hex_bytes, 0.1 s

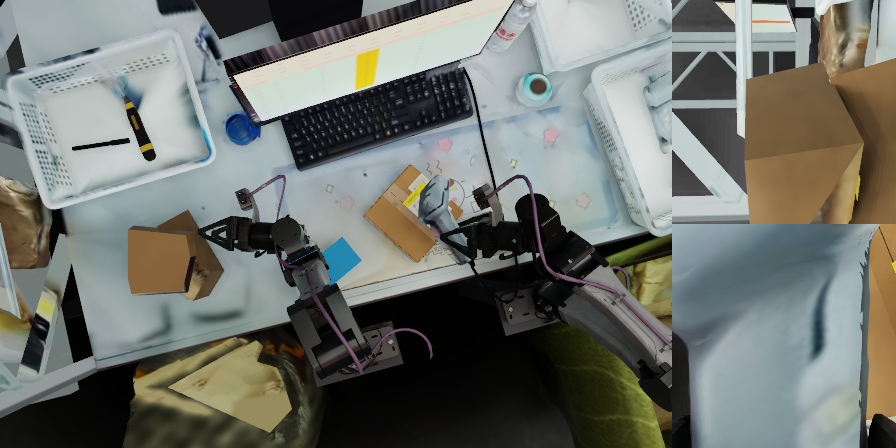R 233 1054 50, -84 54 8, 54 79 30, 66. L -262 1068 49, -100 4 6, 4 100 0, 89. Camera 1247, 0 100 6, 100 0 0

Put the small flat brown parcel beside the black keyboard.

800800800800800800B7E8018098057FA7F6806000
